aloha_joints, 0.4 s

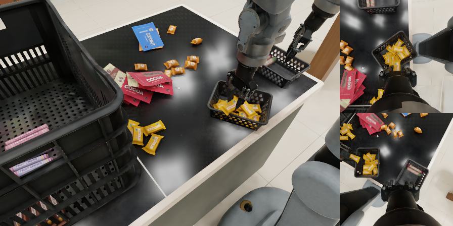R joints 72 38 -122 130 136 -39 31, 344 -204 137, 18 11 -98, 50 -87 -1, 44. L joints -65 -82 120 -120 -98 31 11, 323 80 91, 4 0 -100, -100 5 -4, 31. Camera 51 535 626, 52 -39 -76, -60 -80 0
[-1.126, -1.427, 2.098, -2.097, -1.707, 0.546, 0.195, 0.31, 1.250, 0.660, -2.132, 2.275, 2.370, -0.679, 0.536, 0.43]

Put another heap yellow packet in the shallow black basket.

[-1.051, -1.509, 2.009, -2.064, -1.861, 0.566, 0.096, 0.17, 1.250, 0.660, -2.132, 2.275, 2.370, -0.679, 0.536, 0.43]
